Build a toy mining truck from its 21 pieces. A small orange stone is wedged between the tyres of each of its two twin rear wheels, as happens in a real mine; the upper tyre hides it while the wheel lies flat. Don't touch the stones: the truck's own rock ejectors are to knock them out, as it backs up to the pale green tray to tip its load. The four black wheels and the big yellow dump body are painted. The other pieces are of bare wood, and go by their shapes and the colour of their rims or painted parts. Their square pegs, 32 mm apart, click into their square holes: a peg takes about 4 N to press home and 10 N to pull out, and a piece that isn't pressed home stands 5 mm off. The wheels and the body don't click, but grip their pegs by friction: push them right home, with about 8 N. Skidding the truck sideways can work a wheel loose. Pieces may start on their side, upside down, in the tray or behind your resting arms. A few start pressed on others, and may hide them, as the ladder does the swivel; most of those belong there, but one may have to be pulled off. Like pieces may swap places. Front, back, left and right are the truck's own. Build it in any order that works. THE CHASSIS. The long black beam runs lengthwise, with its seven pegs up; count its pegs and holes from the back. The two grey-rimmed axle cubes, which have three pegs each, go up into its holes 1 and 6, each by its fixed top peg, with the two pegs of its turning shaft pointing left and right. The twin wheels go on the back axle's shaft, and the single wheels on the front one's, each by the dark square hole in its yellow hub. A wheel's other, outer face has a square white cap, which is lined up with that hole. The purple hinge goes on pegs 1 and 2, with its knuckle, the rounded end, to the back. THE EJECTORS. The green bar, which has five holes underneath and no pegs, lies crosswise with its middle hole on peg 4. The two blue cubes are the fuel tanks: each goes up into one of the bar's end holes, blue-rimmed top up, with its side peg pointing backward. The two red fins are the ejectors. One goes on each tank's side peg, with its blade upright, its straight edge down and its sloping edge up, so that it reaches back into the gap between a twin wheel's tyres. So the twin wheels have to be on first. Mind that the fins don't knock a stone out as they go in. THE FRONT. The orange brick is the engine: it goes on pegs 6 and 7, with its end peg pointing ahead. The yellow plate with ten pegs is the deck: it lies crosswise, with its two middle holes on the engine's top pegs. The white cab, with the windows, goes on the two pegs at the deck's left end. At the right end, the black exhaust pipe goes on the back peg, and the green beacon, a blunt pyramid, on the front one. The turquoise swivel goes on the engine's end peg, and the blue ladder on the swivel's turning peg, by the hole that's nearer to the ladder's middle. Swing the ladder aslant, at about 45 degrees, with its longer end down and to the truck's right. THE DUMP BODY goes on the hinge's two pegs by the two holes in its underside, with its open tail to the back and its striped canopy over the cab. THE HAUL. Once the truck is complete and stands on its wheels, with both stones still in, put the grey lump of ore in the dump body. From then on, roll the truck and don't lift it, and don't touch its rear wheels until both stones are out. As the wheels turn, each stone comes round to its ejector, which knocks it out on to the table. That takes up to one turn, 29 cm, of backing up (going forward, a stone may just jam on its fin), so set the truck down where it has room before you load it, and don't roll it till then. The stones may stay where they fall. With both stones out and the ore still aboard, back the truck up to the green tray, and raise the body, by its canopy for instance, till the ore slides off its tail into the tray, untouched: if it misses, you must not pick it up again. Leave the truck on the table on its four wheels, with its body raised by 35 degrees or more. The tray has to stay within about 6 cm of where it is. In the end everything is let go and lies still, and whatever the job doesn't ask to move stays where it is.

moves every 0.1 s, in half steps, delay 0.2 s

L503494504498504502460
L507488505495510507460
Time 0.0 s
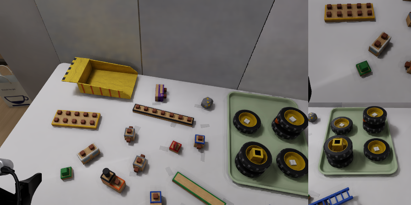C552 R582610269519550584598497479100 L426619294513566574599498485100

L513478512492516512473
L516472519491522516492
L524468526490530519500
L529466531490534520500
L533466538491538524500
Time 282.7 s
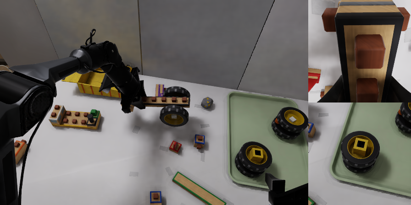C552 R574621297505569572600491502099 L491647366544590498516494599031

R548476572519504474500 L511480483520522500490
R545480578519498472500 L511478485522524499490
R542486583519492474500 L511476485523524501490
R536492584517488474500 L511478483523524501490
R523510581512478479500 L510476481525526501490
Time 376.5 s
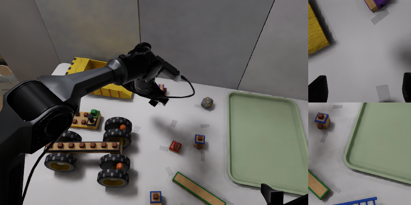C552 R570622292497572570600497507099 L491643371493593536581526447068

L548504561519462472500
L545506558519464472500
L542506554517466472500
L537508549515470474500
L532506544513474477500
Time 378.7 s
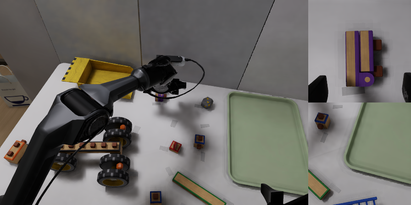C552 R570622292497572570600497507099 L505657388500589546600504493068

L503484514507500496500
L503484514507500496500
L503484514505502497500
L503484514505502497500
L503484514505502497500
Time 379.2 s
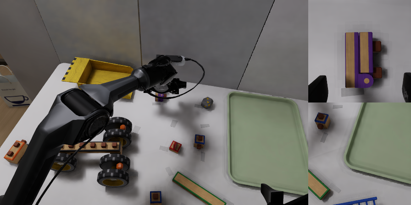C552 R570622292497572570600497507099 L506657389500588547600503494068

L503484514505502497500
L505484513507502496500
L505484513507502496500
L505484513505502497500
L502484512505502497500
L502484512505502497500
L505470523511502496500
L505456534515504495500
L505456532515504495500
L504462528513502495500
L504470520509502496500
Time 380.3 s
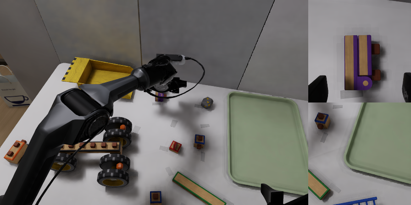C552 R570622292497572570600497507099 L506656390501588548600502494068

L505474515509502496500
L505478513507502496500
L504480511505502497500
L502482510506502499500
L502486508
L502488508
L501488506504502499500
L502488508
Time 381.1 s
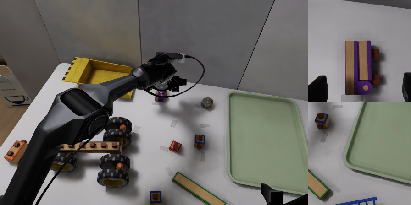C552 R570622292497572570600497507099 L506656390501587549600502494068

L502488508504500497500
L501490506
L501492504502500498500
L501490506
L502488508
L502488508
L502486508
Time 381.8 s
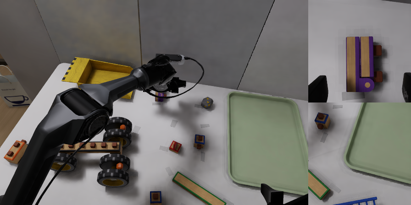C552 R570622292497572570600497507099 L505657390500588548600503494068

L502486508
L502488508
L502486508
L502486508
L502486508
L502486508
L502486508
L504488507
L504488507
L503490505
L501492504
L501494504
L501494504
L503494504
L503494504
L503492504
L503492504
L503494504
L501494504
L501494504
L502506512
L502520520502502500500
L504532528
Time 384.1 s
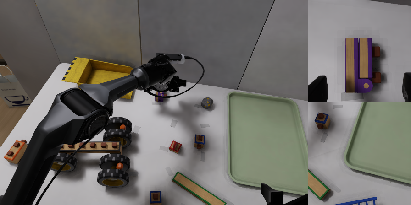C552 R570622292497572570600497507099 L506656390501588548600502494068

L503540534
L503540534
L504536530
L503530524
L505526522
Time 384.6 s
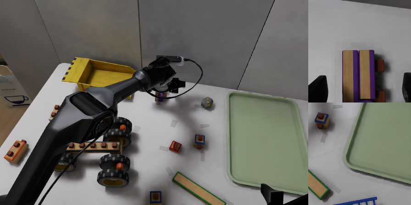C552 R570622292497572570600497507099 L506662394501588548600503494068

L504518518
L503514516
L504506511
L504502509
L504500507504502499460
